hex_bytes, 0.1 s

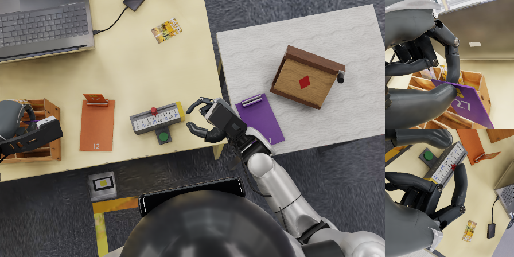R -8 1034 199, -98 21 -7, -6 6 100, 22, tips 48 114 102, 42 137 120, 16 103 60, 2 115 66, -20 114 63. L -393 1042 189, 16 99 3, 2 3 -100, 0, tips 58 -132 90, 44 -135 104, 21 -111 51, 1 -118 56, -19 -119 55. Camera 1260, 0 99 16, 100 0 0

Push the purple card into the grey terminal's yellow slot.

800800800800800800BAA8008008008008008008008008008008008008008008009537D98528489047F0FFF800800800800800800800800800800800800800800800
